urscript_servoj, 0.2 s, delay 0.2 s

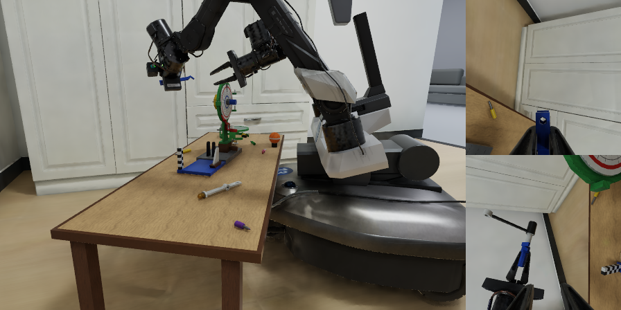R joints 74 136 -101 -28 -73 95, 332 132 600, 93 2 -37, -37 -4 -93, 28. L joints -11 109 -72 -22 -40 -69, 492 140 590, 53 -77 -37, 26 -26 93, 12. Camera 76 1048 600, 21 -95 -25, -98 -21 0
servoj([1.2918, 2.3739, -1.7629, -0.4851, -1.2789, 1.6509]) # right
rq_move(180) # right
servoj([-0.1964, 1.9005, -1.2640, -0.3882, -0.7021, -1.2120]) # left
rq_move(222) # left

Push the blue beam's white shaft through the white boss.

rq_move(179) # right
servoj([-0.2348, 1.9646, -1.0604, -0.8102, -0.9024, -1.4626]) # left
rq_move(255) # left
